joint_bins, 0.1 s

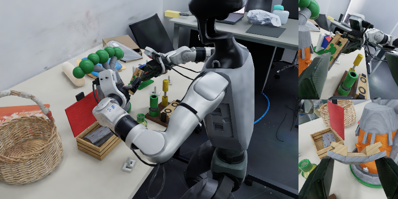R joints -36 -57 25 -14 66 21 24, 314 -45 148, 47 85 -24, 84 -52 -17, 49. L joints -34 62 -11 -2 -78 31 -60, 273 79 207, 16 -99 7, -90 -11 42, 70. Camera -125 688 609, 39 -74 -55, -88 -47 1

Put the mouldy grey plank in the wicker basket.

135 135 127 123 128 120 126 19 139 120 134 127 117 123 119 221
